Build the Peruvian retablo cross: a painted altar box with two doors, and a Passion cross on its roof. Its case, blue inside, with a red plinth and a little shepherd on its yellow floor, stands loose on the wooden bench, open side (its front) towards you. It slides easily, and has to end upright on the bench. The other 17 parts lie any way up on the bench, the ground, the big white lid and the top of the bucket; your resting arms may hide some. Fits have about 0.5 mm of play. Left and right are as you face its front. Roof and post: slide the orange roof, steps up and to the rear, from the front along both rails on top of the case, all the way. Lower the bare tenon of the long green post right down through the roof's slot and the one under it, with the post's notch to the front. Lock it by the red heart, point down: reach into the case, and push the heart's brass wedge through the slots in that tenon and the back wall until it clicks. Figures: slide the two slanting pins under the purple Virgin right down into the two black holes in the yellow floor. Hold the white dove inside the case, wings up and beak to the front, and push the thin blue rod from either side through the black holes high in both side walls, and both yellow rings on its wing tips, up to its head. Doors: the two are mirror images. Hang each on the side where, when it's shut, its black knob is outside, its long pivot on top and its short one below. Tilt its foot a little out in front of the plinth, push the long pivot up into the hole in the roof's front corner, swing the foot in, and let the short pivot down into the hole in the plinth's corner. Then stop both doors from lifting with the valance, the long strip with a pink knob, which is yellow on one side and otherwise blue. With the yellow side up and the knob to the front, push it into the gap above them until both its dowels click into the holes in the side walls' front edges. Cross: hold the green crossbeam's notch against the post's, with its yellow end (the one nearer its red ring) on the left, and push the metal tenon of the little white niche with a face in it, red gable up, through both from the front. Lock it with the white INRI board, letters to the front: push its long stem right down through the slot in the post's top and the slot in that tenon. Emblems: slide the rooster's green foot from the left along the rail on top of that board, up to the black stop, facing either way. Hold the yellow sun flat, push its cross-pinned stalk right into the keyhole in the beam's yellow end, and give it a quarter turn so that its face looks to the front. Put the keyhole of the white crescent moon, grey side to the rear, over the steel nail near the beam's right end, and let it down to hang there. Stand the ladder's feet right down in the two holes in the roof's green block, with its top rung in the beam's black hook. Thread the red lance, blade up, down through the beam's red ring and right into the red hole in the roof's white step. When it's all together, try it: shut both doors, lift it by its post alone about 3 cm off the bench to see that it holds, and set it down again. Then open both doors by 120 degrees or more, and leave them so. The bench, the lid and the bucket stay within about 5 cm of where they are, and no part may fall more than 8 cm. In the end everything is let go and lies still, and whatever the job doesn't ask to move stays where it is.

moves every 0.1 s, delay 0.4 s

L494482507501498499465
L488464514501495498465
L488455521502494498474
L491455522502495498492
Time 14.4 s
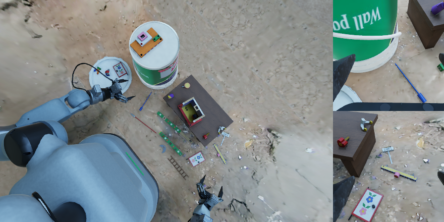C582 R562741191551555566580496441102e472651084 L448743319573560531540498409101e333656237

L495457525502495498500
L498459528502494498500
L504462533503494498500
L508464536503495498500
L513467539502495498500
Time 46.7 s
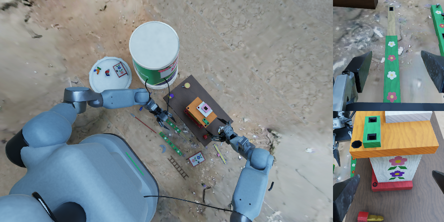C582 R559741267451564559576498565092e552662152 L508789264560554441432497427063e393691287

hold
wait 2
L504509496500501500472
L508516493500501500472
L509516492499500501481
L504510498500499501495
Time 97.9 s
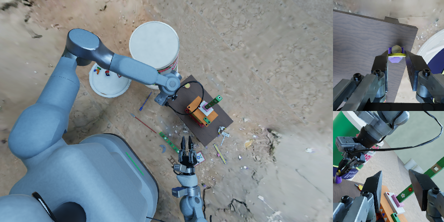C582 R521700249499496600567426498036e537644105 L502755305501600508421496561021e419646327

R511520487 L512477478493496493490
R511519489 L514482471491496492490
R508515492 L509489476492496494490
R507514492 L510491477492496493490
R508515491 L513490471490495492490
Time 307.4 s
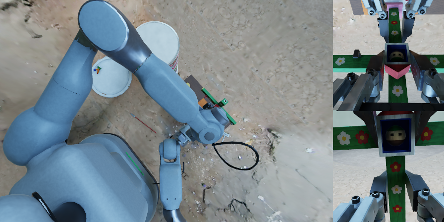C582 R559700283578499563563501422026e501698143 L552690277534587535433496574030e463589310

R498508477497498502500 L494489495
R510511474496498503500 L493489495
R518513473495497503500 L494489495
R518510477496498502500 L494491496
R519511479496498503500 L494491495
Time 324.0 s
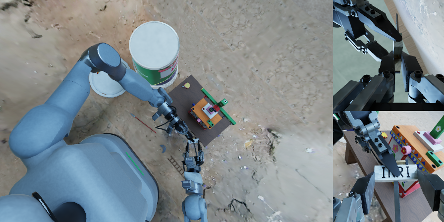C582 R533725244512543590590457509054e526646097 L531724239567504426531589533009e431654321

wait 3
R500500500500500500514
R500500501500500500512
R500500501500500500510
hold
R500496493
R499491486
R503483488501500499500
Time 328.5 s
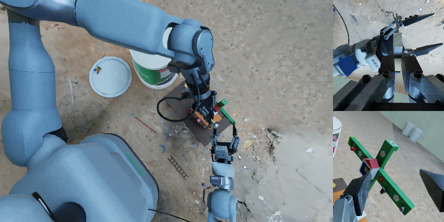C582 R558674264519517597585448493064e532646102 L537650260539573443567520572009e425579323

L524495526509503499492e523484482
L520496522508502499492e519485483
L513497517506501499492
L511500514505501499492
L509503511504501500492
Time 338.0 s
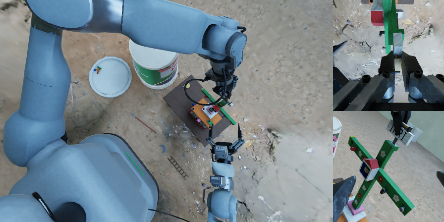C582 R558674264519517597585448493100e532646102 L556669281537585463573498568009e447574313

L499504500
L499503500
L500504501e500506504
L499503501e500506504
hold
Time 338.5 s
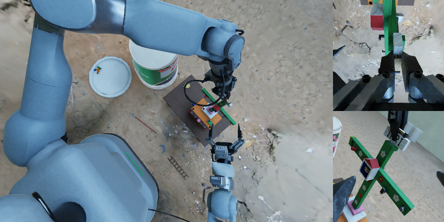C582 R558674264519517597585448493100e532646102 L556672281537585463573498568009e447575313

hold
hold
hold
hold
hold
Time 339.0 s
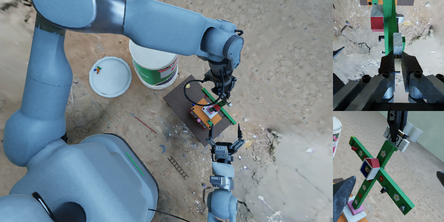C582 R558674264519517597585448493100e531646102 L556672281537585463573497568009e447577314

hold
R500500500500500500461 L500501500500500501514
R500500500500500500461 L500500500500500500513
R493513496500501507471 L499498501500500500510
R486525491500502514490 L499494502
R486522493500502511500 L499494502
R486522493500501511500 L499492504
R482526492500501515500 L497490505
R486524492498501512500 L498491504
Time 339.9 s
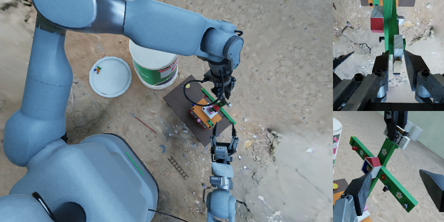C582 R557677263519518596588454491063e531646101 L555672281537585463573498568020e447577314

R486524492498501511500 L496492503
R484527491497500514500 L494493502499500499500
R485525492497500512500 L495493503
R487524492497499510500 L494494502498500498500
R483529491496498513500 L492493500498501497500
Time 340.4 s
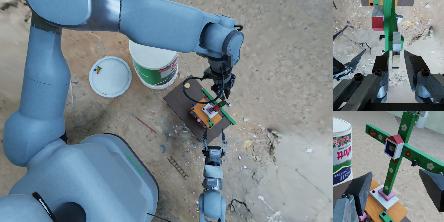C582 R550690259517523596596476489062e528647099 L554669282537585463573498568020e444575315

R485527491496499511500 L492494500498500498500
R485527491494498510500e494506498 L491495499497500497500
R482530490493497511500e495506499 L489495499497500496500
R486526491494498510500 L489495499497500497500
R485528490493496509500 L488497496496501497500
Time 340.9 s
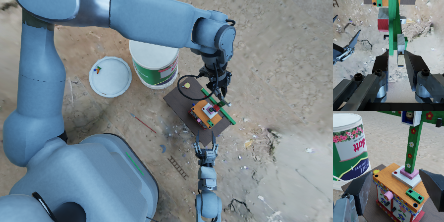C582 R542703255510532594600497491062e526648098 L550667283539583460573498568020e438575317

R483530490492495509500 L486499497496501496500
R486528491492496508500 L486500498496500496500
R485527491491495506500 L486502496495500496500
R484529491490494505500 L485503495495500496500
R486526492491495505500 L484504496496500497500
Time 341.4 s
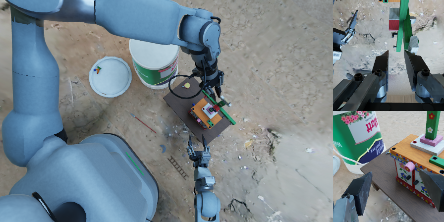C582 R534717250498543590599513496062e525650099 L544666283543579456574498568020e431577320

R486527491490495504500 L484505496496501496500e478515509
R484529490489493503500 L484506496495501495500e477518509
R485525492491494502500 L486505495495500496500
R487525493490494500500 L487506495495500496500
R484528491488492500500 L485508496495501496500
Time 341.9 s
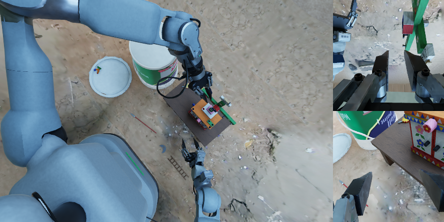C582 R525733245483559579597524503062e526655102 L536669281548571449574498567020e419582325

R486522494491494500500 L486510498496500497500
R487523493490494498500 L486509497496500497500
R484528490487493497500 L484511496495500496500
R487520494491494498500 L487510498496500497500
R487521494491494496500e512505517 L487512497496500497500
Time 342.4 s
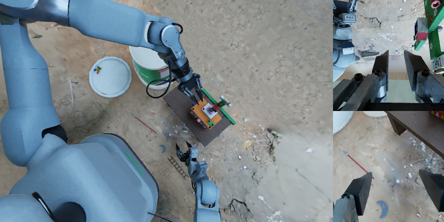C582 R517746241474571565596527509062e528660107 L529672280553564444574499567020e410589328

R486528490488493494500e536489531 L486512496495500496500
R486519494491494496500 L488512498496500498500
R491521491490493493500 L489513498496500497500
R487527489488493491500 L487514497496500496500
R490518491492493494500 L488513499497500498500
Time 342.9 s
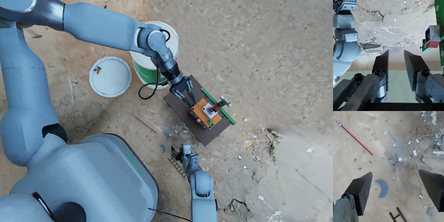C582 R509760236472585545596524514062e534663118 L521678278557555438574499567020e402596330

R492519490491493493500e527484549 L490511498496500497500e490515501
R490526489488494489500e528485569 L488514498495500496500e488518501
R492517493493494492500 L490512500497499498500
R495516492493495493500 L492510500498500498500
R495519492492497491500e505499549 L492509499497500497500
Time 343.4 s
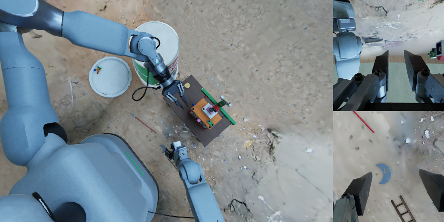C582 R503771232479594527597516519062e550656139 L516685276559548435575499566020e397602330

R489516495493495492500 L490513500497500498500
R497510495496497495500 L495508502
R497509496496498496500e500498526 L497506502499499499500
R496510495496498496500e499497532 L497505502498499498500
R497508498497497496500 L496507502
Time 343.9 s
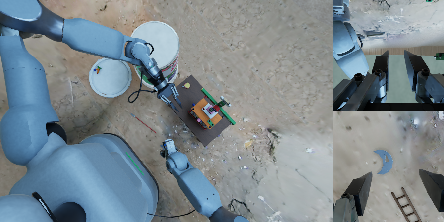C582 R498780229492599512596504526062e557654163 L510691275560541432575500566020e393607330

R500507497497499496500 L497506503
R497507497497499497500e497498525 L498504502499500499500
R495506497497499497500e497494530 L498503502
R501506499498498496500 L497505502499500499500
R500506498498498497500 L497504502
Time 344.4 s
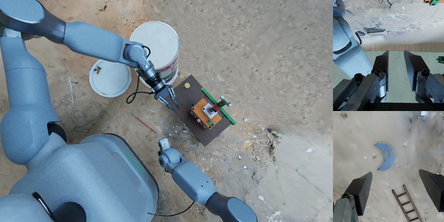C582 R497784227498600506596500529062e556655175 L508694275561539431575500566020e393609330

R499504497e497493522 L498503502
R498502498e499491519 L500500502e495504499
R504500500 L501499502e496504499
R502500500 L502498502
L502498502
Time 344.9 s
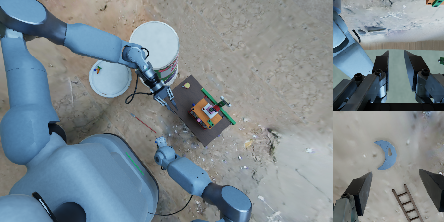C582 R495787226503600502595497530062e554655185 L506696274561537430575500566020e393611331

L501498502
L501499502
L501499501
L501499501
R498511503500500500475
R497520505500499500475
R498518503500499500483e491502521
R499515501e492498522
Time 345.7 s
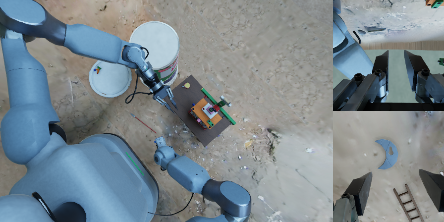C582 R495787226503600501595497531062e553653190 L506697275561537430575500566020e392612330

R503514502
R502514500
R500510500500499499500
R499508499e495501510
R499508499e495500510
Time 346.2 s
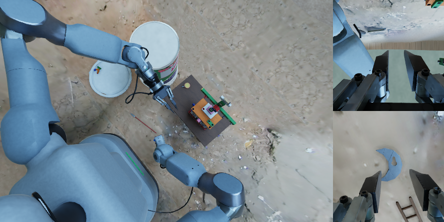C582 R494794229503600502595497532038e550654196 L506697275561537430575500566020e392612330

R502508499
R502508499
R500508498
R499506498
R499503499
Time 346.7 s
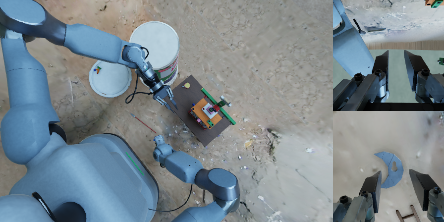C582 R494799229504600502594496532038e547656199 L506696275561537430575500566020e392612330

hold
hold
hold
hold
hold
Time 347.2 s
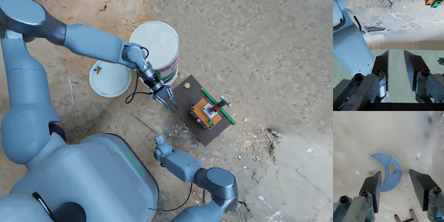C582 R494801229504600502594496533038e546657200 L506696275562537430575500566020e392612330

hold
R500501500
hold
R500500500
hold
R500499500
R500498500
R500497499
R501498499
R502499500500500500462
R503500500499500500462
R503500500499500500474
R503500500500500500480
R502500500500500500479
R502500500500501500479
R502500500
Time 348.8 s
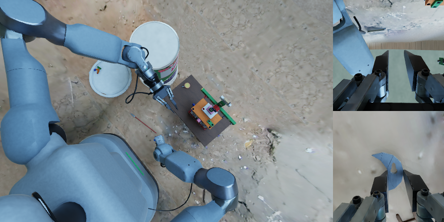C582 R494801229503600501594497533021e546657200 L506696275562537430575500566020e392612330

R503500500
R503500500
R502500500
R502500500
R502500500
R503500500
R503500500
R502500500
R502500500
R502500500
R502500500
R502500500
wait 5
R501499500500500500514
R501499499500500500510
R499500499500500500508
R498501499
R497502499
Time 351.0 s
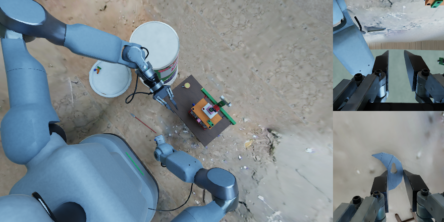C582 R494801229503600501595497532021e547657200 L506696275562537430575500566020e392612330

R497502499
R496501499
R496501500
R496501500
R500500500
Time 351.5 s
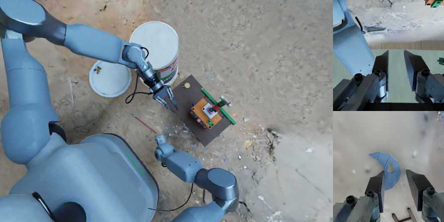C582 R496801228504600501595496532030e547657199 L506696275562537430575500566020e392612330

hold
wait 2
R497501500500500500470
R494502500500500500470
R495502500500500500479
R495502500500500500479
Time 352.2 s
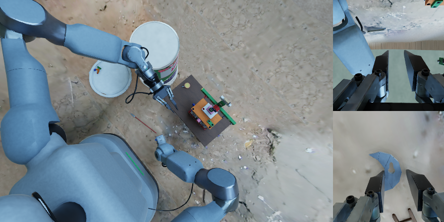C582 R496801229503600501595497532030e547657199 L506696275562537430575500566020e392612330

R495502500500500501479
R495502500
R495502500
R495502500
R495502500
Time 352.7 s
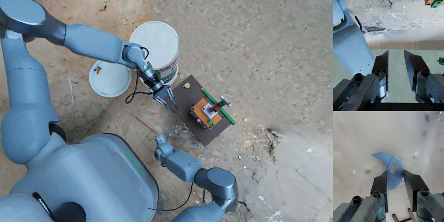C582 R495801229504600501595496532021e547657200 L506696275562537430575500566020e392612330

R495502500
R497492500 L503502496500500499540
R499483500500500500490 L506505492500500499540
R502473502502498499490 L506506489500501500534
R501469505504496499490 L506505489500501500516
R502468507506492498490 L505504490501501500506
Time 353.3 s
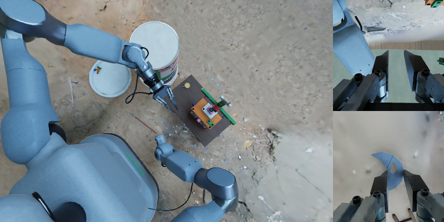C582 R495801228503600501595497532021e548655199 L507696275563536431574499567031e393612331

R503467509508488498490 L505505489
R504467510510486498490 L505504489
R505469510511485497490 L504504489e505507501
R505470509511485497490 L502503492e501507500
R505469509511485497490 L500500495
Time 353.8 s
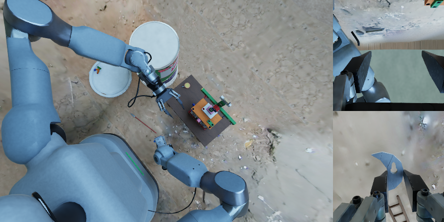C582 R497788231506599509592491539021e552648198 L510699272563537431574499567065e396613331

R506469509511485497490 L499500498
R506470509510485497490 L499500498
R506470509510485497490 L499501498
R506470510511485497490 L499501498
R507470508511486497490 L499500498
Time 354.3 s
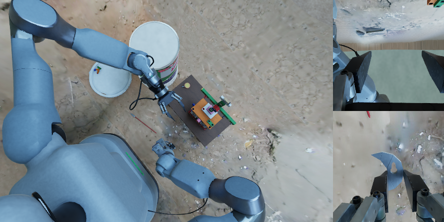C582 R501770239506594534575474561021e557632197 L512700269562537431575499567065e398615332

R508470509511486497490 L499500498
R508471509510486497490e506474486 L499500498
R508471510510486496490e505475484 L499500498
R508471510511486497490 L499500498
R507470510511485497490 L499500498
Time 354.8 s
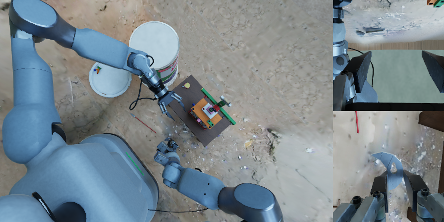C582 R504755246499585553554456571021e559618196 L512700269562537431575499567065e398615332

R510471509511486496490
R509470511511486496490
R509471511511486496490
R511471512512486496490e499478487
R511472512511486496490e500480486
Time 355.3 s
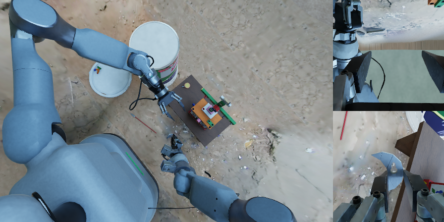C582 R506739252486572568530438572021e560604191 L511700269562537431575499566065e398615332

R512471512511487496490
R511470513512486497490
R512471513512486497490
R513471514512486496490
R512471513512486496490
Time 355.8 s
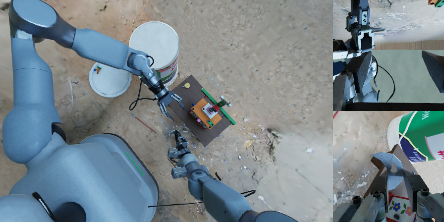C582 R509725257472560575510424564021e559594187 L511700269562537431575499566065e398615332

R509483508507493497490
R508486508505494497490e500495492
R504482508507491498490e500496492
R508480511508492498490
R505489506504496499490
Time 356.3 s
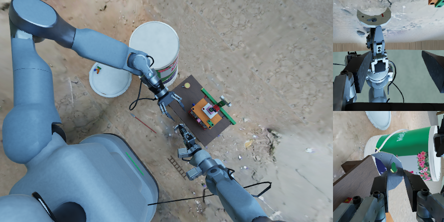C582 R513710263455546577490412547021e557586185 L511700269562537431575499566065e398615332

R503491505504496499490
R501489505504495499490
R503490506504496499490
R501491505504496499490 Le497505500
R501492504503497499490 Le497505500
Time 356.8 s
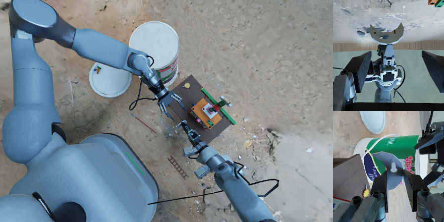C582 R514703265446540574482409537021e557585183 L511700269562537431575499566065e397615332

R501493504502497499490
R501492504503496499490
R501492504503497500490
R500495503
R499498501
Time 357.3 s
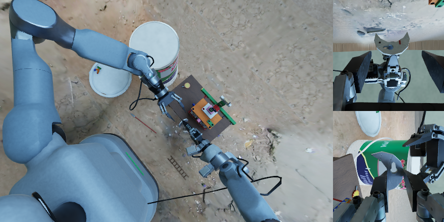C582 R515699266443538573479407531021e557584183 L512700269562537431575499566065e397616331

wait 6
L504502495499499500500
L507504491498498500500
L505503491
L505502492499499499500
L507501493
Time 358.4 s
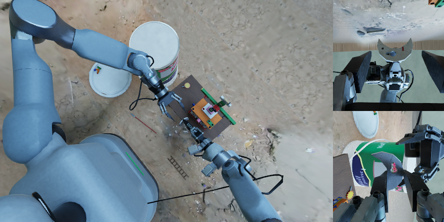C582 R516697267441536572478407528021e557584183 L512700269562537431575499567065e397616332

L505502491
L504501494
L504501494
L505502494
L505502493
